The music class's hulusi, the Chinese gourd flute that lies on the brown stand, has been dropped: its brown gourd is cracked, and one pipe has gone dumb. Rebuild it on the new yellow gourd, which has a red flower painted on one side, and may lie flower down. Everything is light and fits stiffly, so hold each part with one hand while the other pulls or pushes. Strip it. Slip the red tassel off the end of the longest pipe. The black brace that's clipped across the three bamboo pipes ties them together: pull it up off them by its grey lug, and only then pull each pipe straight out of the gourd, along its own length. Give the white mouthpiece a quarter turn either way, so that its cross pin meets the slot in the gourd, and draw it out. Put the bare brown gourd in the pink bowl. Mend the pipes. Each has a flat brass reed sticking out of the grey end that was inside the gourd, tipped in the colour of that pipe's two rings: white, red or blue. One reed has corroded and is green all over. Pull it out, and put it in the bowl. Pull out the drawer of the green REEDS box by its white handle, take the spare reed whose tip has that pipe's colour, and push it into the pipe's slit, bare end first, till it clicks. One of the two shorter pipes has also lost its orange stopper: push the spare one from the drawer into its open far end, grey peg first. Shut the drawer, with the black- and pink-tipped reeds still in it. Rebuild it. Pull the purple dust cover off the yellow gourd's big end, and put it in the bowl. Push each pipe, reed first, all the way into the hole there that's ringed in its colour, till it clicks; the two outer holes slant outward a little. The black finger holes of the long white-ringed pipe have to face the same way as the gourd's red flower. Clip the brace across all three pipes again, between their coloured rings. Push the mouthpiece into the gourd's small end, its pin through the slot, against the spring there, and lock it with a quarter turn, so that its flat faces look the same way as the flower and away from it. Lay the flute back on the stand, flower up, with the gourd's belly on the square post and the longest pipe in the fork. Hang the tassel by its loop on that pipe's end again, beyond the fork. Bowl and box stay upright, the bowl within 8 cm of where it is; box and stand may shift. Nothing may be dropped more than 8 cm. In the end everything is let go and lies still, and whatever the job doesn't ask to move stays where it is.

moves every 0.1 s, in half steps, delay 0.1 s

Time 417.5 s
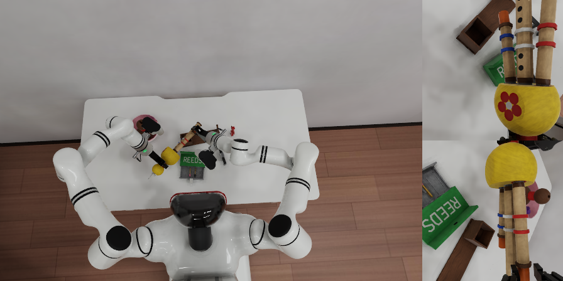C573 R478777351449572547443431545026e572709301 L444787314530593479572463441030e394687290

R504502502
R504502502
R513488493
R522476484
R522470484
R521474488
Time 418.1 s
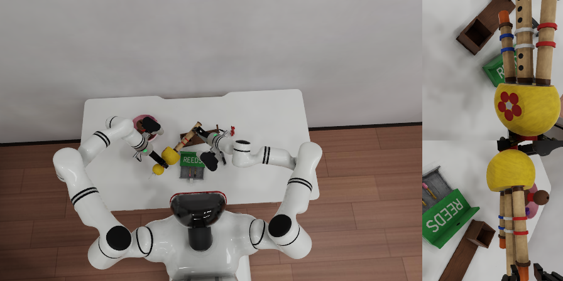C573 R480774348449572547443431545026e574708300 L445787314531593479572463441030e395687290

R514484495480528518500 L478504518505504507490
R508496503460558536500 L456506536513508513490
R504500502456566542500 L448510545517510516490
R504500502456566542500e491572465 L447510547519512516490
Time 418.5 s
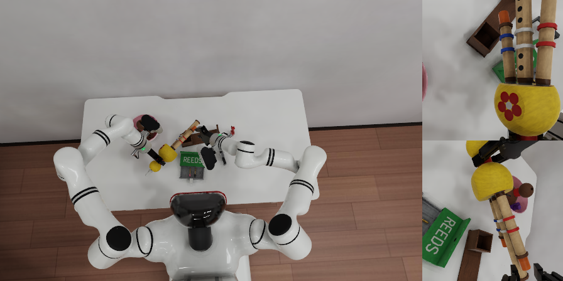C573 R482772347449572547472435570026e576712297 L440787319525596484571471436030e395686291

R504500504456566542500e485570462 L453512548519512516490
R502500502454566544500 L459512546521512516490
R504500502456566542506 L474512542521514514490
R504500504456566542506 L483512537521514514490e496502498
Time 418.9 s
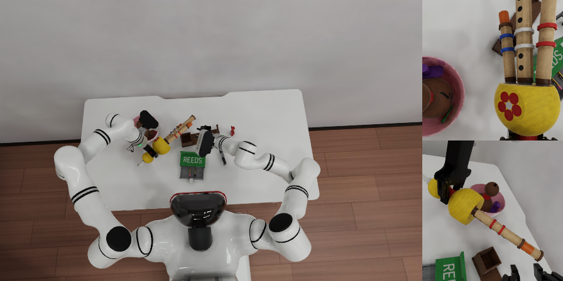C573 R482772347449572547531464588027e573725290 L431790329513599496567489427030e396684291

R502498502456564542500 L495512532521514512490e496506498
R504500502454566542500 L508514527521516510490
R521522492470544519500e471538467 L514514523521518512490
R540546482484522495500e486524475 L512514523519518514490
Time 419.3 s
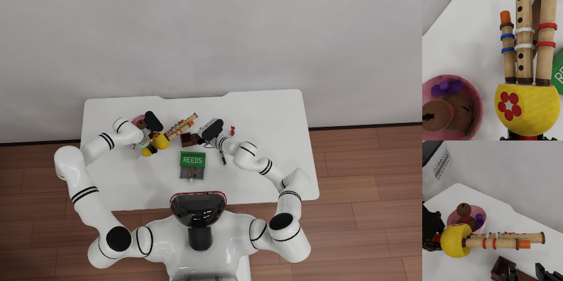C573 R483773347450573547573506568031e567734284 L430792336504599512560507420030e396684291

R530536485491512491500 L511508513511512507490e502516502
R528534485493510491500 L507506509509510507490e496522498
R538546479489514491500 L507508513511508507490
R547556474487516487500 L515510513513510507490
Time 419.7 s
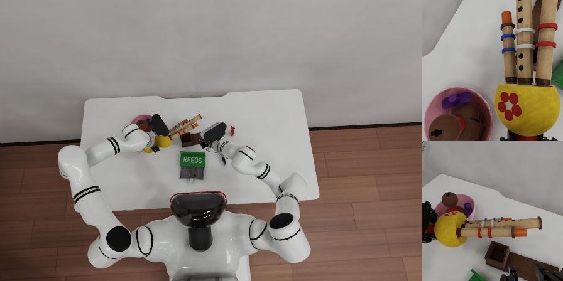C573 R489781343459579546580508559031e565737280 L432794340499598522552519417030e397686292

R544554476487516487500 L513510513513512509490
R545554474485516487500e507502495 L515510511513512509490
R546554476487516487500e508498497 L515508513513512509490e506532503
R548554478489514487500 L517508514513512511490e506540501
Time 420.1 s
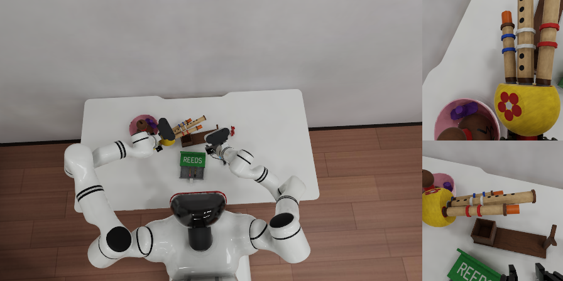C573 R497791338471586542587507548031e565739278 L434795344495595532545531416030e400688294

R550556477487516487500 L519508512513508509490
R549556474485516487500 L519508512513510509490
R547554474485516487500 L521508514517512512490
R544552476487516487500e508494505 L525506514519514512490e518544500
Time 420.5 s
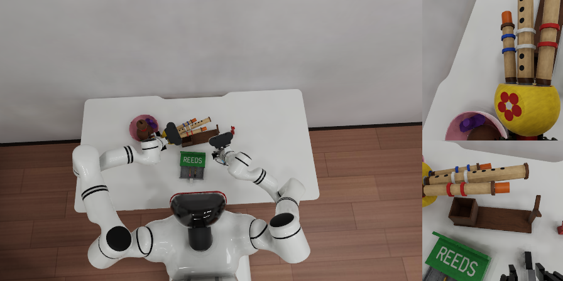C573 R506802333483592536593503538031e565740276 L438796348490590543537543418030e403695294

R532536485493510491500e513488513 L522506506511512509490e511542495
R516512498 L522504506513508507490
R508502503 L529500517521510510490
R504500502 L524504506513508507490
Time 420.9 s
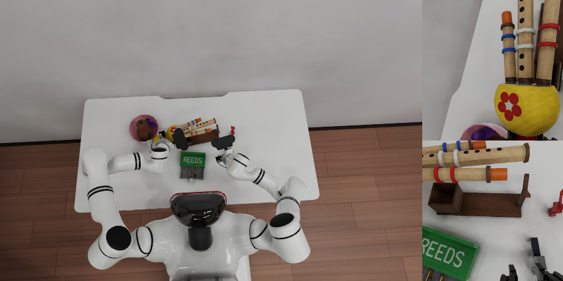C573 R511808330489594532595500532031e567739277 L443797351488583554528555422030e406702294

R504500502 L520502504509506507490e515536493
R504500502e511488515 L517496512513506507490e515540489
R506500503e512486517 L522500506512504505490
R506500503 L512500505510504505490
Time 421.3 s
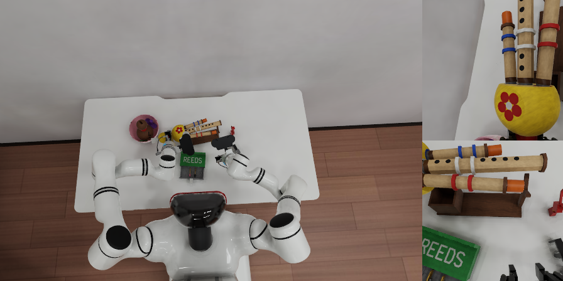C573 R511808330489594532595500532031e567738278 L448797352487577562521563425030e410709294

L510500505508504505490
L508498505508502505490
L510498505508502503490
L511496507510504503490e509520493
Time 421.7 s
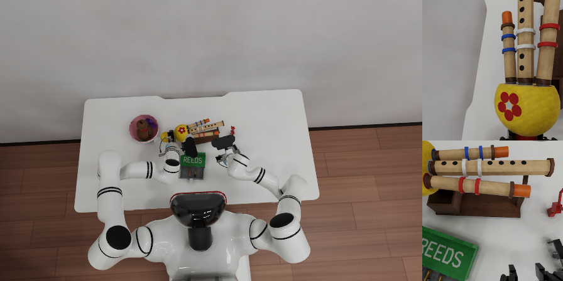C573 R511808330489594532595500532031e568738279 L451797353487574566518568429030e414712294

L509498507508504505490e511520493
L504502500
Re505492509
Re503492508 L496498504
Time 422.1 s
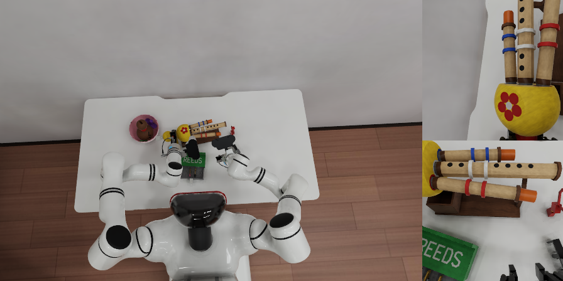C573 R511808330489594532595500532031e568737279 L453796354487571569515570431030e415714293

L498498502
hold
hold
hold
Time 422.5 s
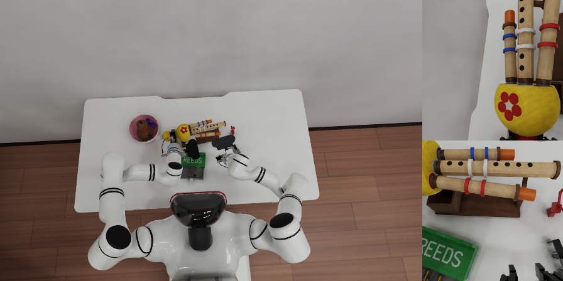C573 R512808330489594532595500532031e569737280 L453796354487571570515571431030e415714293

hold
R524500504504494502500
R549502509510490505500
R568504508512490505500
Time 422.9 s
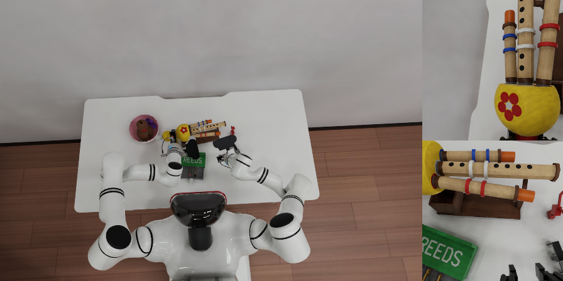C573 R514808331486593534594501535031e573736278 L452796354487571570515571431030e415714293

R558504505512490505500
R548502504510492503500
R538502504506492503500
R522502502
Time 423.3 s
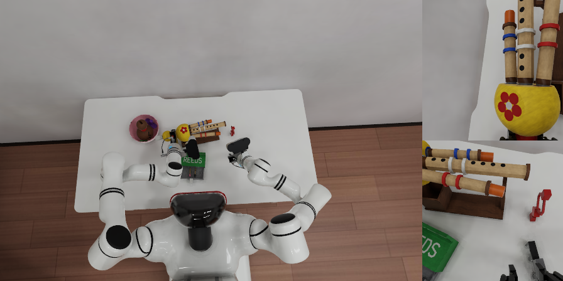C573 R525808332481590540590500543031e585733269 L452796354487571570515571431030e415715293

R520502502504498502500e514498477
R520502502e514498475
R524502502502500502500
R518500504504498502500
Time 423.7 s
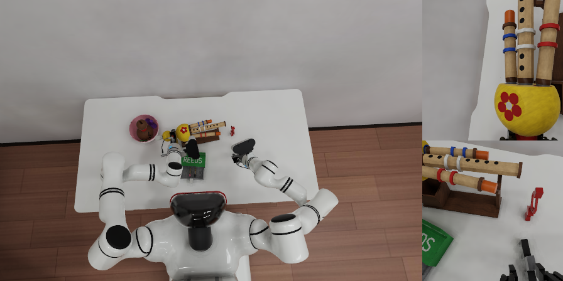C573 R529809333478588542589501545031e589731265 L452796354487571570515571431030e415715293

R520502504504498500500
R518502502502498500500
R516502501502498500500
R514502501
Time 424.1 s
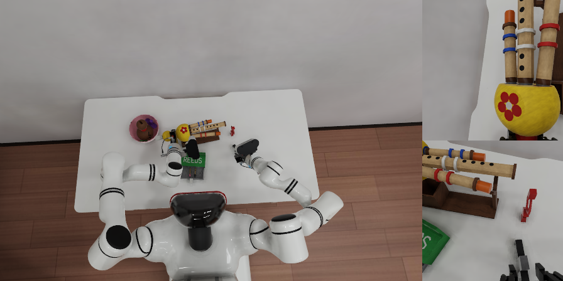C573 R531808333477587544588500547031e592730263 L452796354487571570515571431030e415715293

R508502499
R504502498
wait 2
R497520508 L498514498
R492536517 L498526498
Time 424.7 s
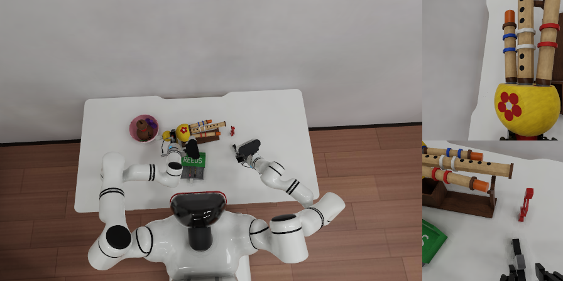C573 R533809334477587544588500547031e593729262 L453796354487570570516571431030e415715293

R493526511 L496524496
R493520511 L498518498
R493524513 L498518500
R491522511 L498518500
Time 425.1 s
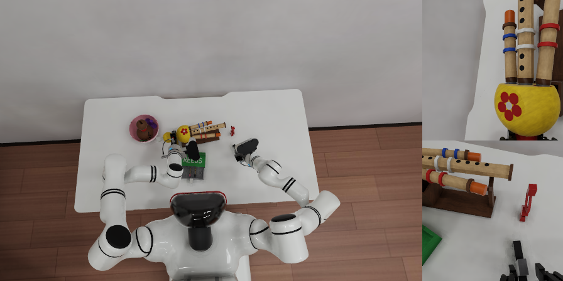C573 R532815336477587544588500547031e590731264 L453800354487570570516571431030e416717292

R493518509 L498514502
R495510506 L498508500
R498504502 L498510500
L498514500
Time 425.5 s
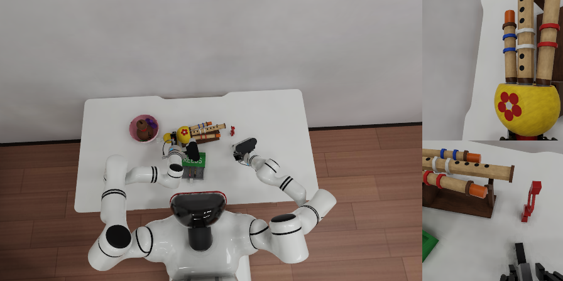C573 R531818338477587544588500547031e588733265 L453803354487571570516571431030e416718291

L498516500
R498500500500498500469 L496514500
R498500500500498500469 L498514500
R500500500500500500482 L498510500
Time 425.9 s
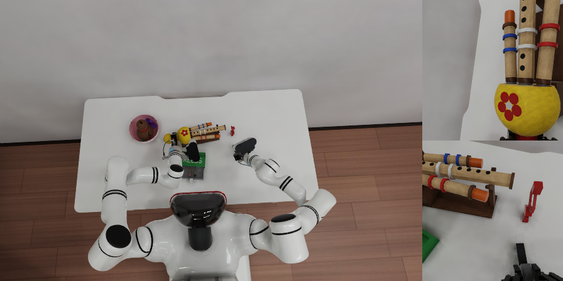C573 R530818338476587544588500548015e588733265 L452805354487571570516571431030e417720291

R502502500500500500489 L498506500
R502500500500500500489
R500500500500500500489
hold
R500486500
R500470500
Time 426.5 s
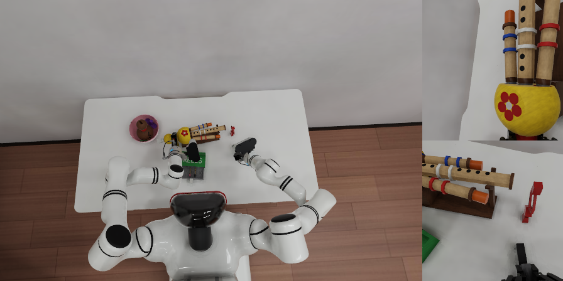C573 R530817338476587544588500548012e588732265 L452806354487570570516571431030e417720290

R500460504
R498460504
R487440515502504502490
R473420528502506504490
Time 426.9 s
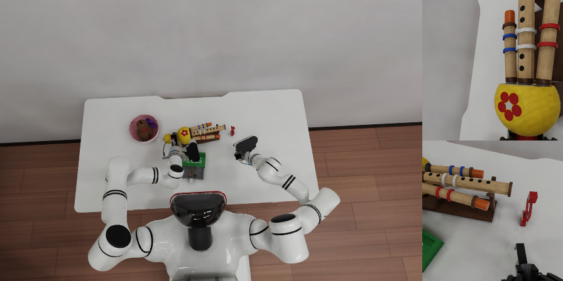C573 R530810338477587543588500547012e589730267 L452806354487570570515571431030e417720290

R450412543501510506490
R437418548500514504490e446508565
R428440541502510504490e432516560
R433462534502510502490
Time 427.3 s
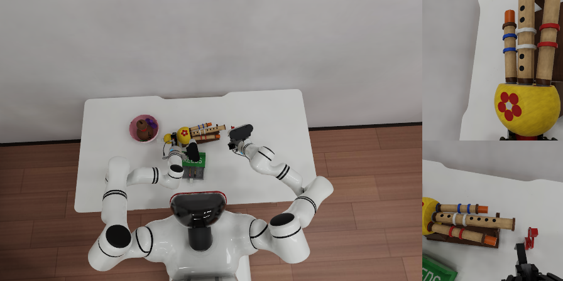C573 R521794346478586545592503539012e583729278 L452806354487570570515571431030e417720290

R441474531500512500490
R458480520500506500490
R456486518500506500490
R445490525500510500490
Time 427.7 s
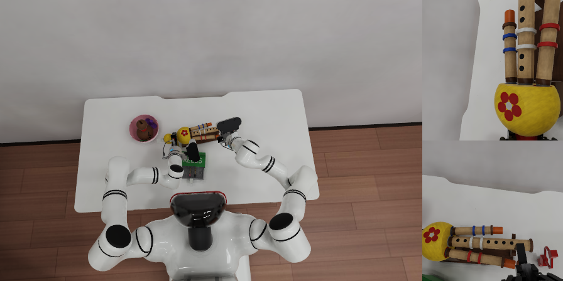C573 R510789351481586547595503532012e571730287 L452806354487570570515571431030e417720290

R427484527502508500490
R456490518
R457498514500504498490
R456504518500508498490
